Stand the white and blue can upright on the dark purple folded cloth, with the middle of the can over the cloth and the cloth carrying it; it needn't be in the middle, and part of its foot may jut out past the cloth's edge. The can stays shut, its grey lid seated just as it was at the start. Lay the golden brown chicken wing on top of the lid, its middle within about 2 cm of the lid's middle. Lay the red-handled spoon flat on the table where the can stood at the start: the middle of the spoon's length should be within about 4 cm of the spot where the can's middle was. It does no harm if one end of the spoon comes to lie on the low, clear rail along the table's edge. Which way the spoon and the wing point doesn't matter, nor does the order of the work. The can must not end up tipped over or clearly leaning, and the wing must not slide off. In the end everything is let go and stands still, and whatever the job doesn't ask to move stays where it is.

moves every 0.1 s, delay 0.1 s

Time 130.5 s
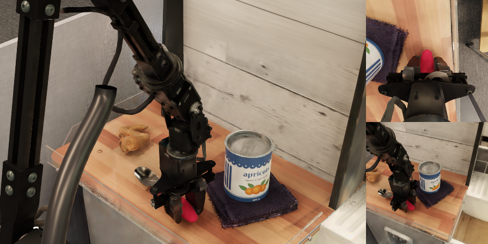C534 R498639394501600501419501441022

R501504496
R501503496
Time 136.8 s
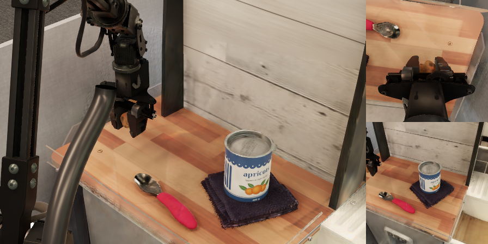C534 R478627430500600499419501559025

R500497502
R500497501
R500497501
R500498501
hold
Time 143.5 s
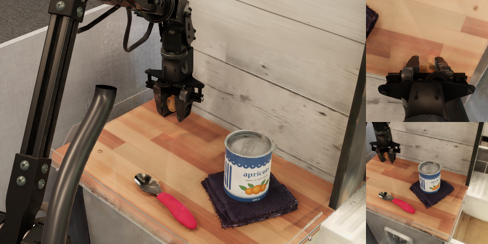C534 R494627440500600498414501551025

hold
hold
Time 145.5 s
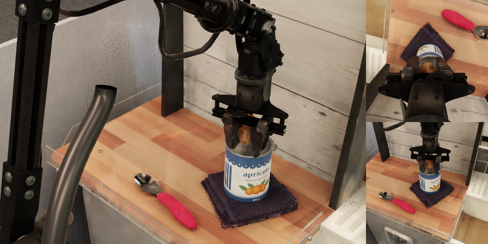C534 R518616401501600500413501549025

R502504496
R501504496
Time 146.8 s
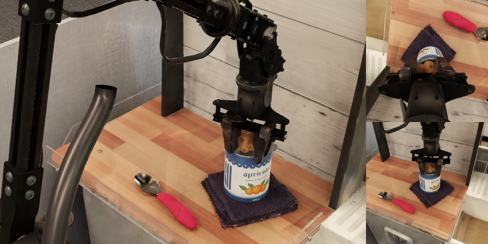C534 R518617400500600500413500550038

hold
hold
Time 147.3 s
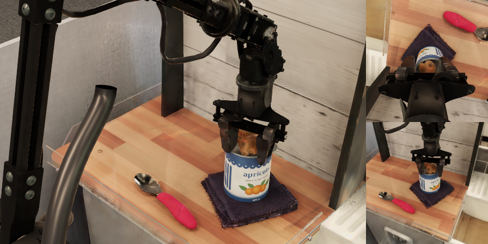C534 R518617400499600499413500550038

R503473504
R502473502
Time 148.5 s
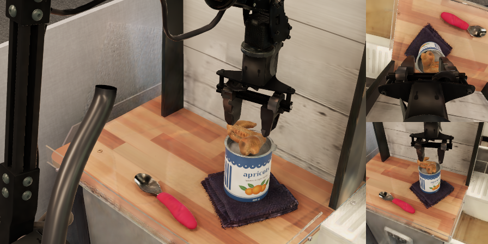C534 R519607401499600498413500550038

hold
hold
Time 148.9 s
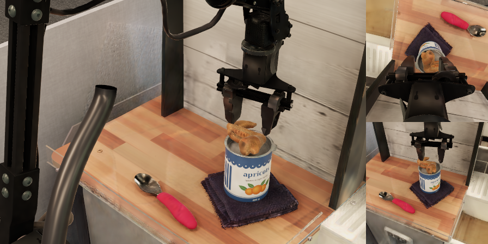C534 R519606401499600498413500550038

hold
hold
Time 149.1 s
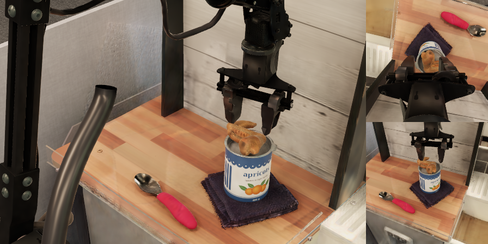C534 R519606401499600498413500550038

hold
hold
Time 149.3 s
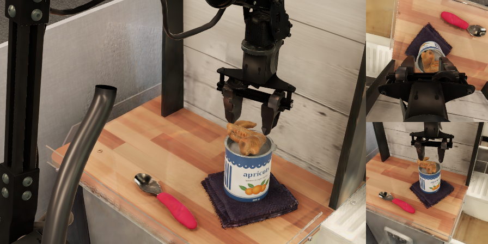C534 R519606401499600498413500550038

hold
hold
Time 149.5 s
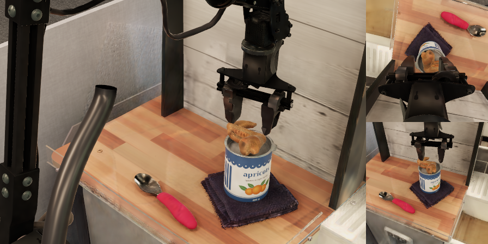C534 R519606401499600498413500550038

hold
hold
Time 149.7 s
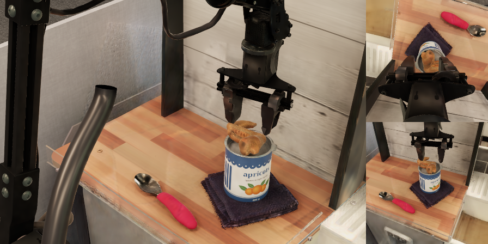C534 R519606401499600498413500550038

done
